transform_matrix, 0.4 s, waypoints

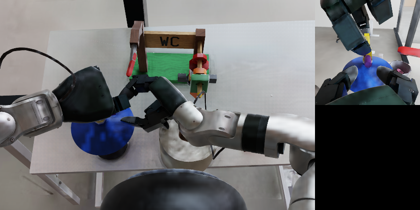R 294 91 155, -21 94 -26, 98 21 -2, 33, tips -14 66 132, -16 107 129, -50 44 61. L 281 139 186, 16 9 -98, 22 -97 -5, 37, tips 29 63 122, 32 108 128, 53 42 46. Camera -8 5 766, 46 3 -89, 1 -100 -3
right matrix: -0.033 0.977 -0.212 0.294 0.257 0.213 0.943 0.091 0.966 -0.023 -0.258 0.155; gripper: 0.033; thumb: -0.014 0.066 0.132; index: -0.016 0.107 0.129; middle: -0.050 0.044 0.061
left matrix: 0.961 0.223 0.163 0.281 0.211 -0.973 0.089 0.139 0.179 -0.051 -0.983 0.186; gripper: 0.037; thumb: 0.029 0.063 0.122; index: 0.032 0.108 0.128; middle: 0.053 0.042 0.046

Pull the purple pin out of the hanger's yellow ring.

right matrix: -0.041 0.975 -0.217 0.294 0.255 0.220 0.941 0.094 0.966 -0.017 -0.258 0.158; gripper: 0.030; thumb: -0.015 0.065 0.132; index: -0.016 0.108 0.129
left matrix: 0.961 0.223 0.163 0.281 0.211 -0.974 0.087 0.139 0.178 -0.049 -0.983 0.186; gripper: 0.000
